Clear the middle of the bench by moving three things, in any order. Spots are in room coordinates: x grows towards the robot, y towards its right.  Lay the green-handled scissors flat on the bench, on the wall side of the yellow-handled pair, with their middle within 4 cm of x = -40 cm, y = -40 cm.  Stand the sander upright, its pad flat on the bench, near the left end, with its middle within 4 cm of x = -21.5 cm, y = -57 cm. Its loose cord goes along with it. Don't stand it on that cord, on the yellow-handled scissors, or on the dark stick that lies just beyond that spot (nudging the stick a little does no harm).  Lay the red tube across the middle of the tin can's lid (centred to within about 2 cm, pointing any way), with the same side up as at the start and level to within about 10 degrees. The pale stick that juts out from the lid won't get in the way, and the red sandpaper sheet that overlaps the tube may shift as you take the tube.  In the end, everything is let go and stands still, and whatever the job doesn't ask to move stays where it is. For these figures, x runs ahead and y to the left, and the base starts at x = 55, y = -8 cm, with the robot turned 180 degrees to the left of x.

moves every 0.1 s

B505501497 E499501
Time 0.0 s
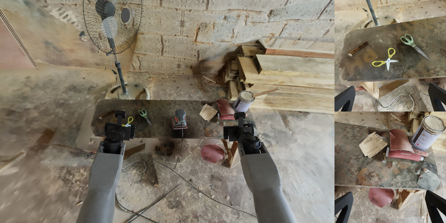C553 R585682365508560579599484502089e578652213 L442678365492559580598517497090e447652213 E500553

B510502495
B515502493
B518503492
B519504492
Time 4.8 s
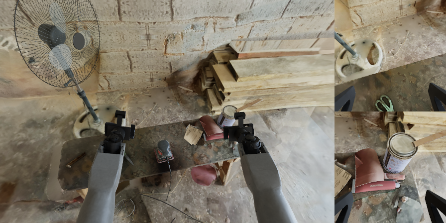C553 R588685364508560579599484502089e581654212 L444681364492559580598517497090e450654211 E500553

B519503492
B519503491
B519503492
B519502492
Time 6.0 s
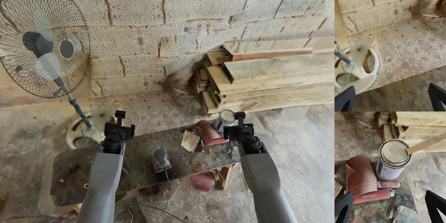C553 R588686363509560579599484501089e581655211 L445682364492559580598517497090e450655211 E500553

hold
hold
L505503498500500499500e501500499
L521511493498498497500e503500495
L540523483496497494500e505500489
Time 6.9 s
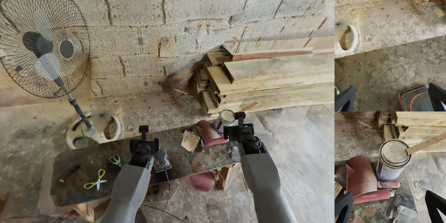C553 R588686363509560579599484501089e581655211 L477699346495572569600503504090e453655203 E500553

L556538445485497495500e508499481
L543529453487498497500e506499485
L527517470492499499500e504499491
L508506489e501500496
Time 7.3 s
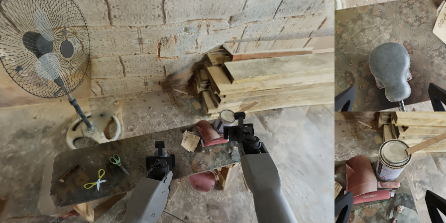C553 R588686363509560579599484501089e581655211 L494710329497582557600500506090e456655198 E500553

L499501499
L498500501
hold
hold
L499502502
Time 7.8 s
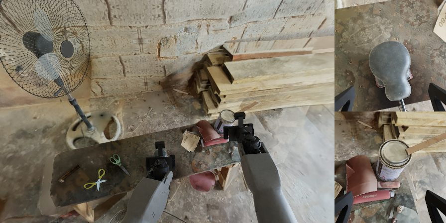C553 R588686363509560579599484501089e581655211 L493710329496582557600500506090e456655198 E500553

L499503504
L498511513500499500500
L497517521501498499500
L497520523
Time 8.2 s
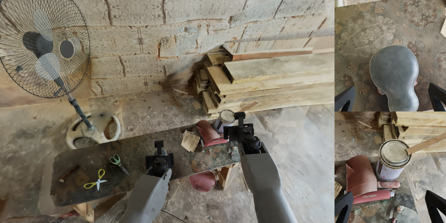C553 R588686363509560579599484501089e581655211 L492716334495582557600501508090e456655203 E500553

L498519522
L499517518e495500523
L499515515e494500521
L500509510
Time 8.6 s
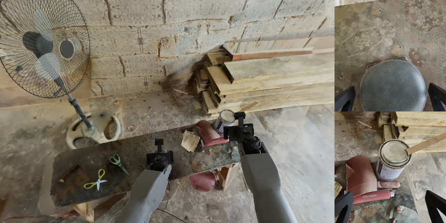C553 R588686363509560579599484501089e581655211 L492723340495582557600500508090e455655210 E500553

L498504506
L499501503500500500460
L500501501500500500460
L499500501500500501460
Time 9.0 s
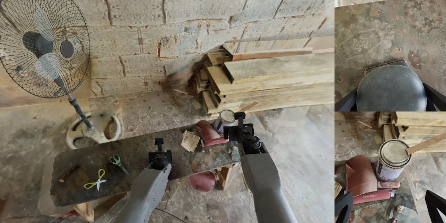C553 R588686363509560579599484501089e581655211 L492724341496582557600499507072e455655211 E500553

L498500501500499501460
L498500501500499501460
L498500501500500501460
L496500501
L497500501
L498500501
L498500501
L498500501
L498500501
L498500501
hold
L499497501
L499494501
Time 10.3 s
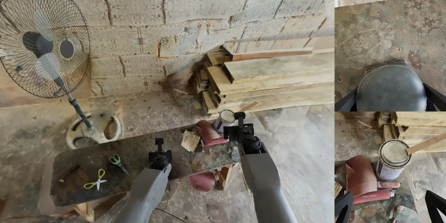C553 R588686363509560579599484501089e581655211 L492724341496582557600499507072e455655211 E500553

L496481501
L494470499
L486463499
L481459503505498498490
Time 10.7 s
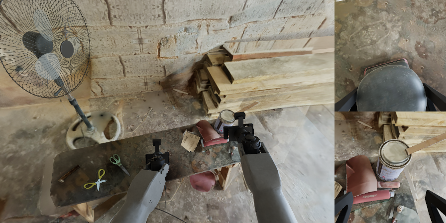C553 R588686363509560579599484501089e581655211 L488719336495585552600502507072e452655207 E500553

L464466501506498498490
L450476495505498499490e455493484
L438486488503498500490e445489481
L430489485503498501490
